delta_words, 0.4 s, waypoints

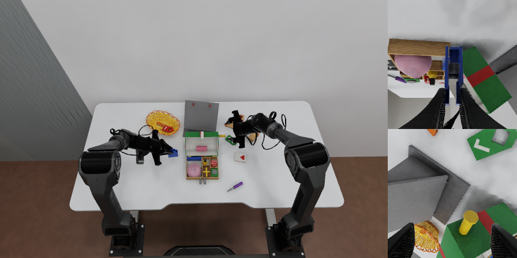R 158 897 567, -45 81 38, 19 50 -85, 61. L -107 916 478, 69 71 13, -16 -2 99, 13. Camera 1027, 0 84 54, 100 0 0

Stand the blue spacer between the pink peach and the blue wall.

R right 23 up 1 away 43 tipaway 31 ccw 14 tipright 28 close 1 L right 87 up 18 near 21 tipnear 2 cw 7 close 13
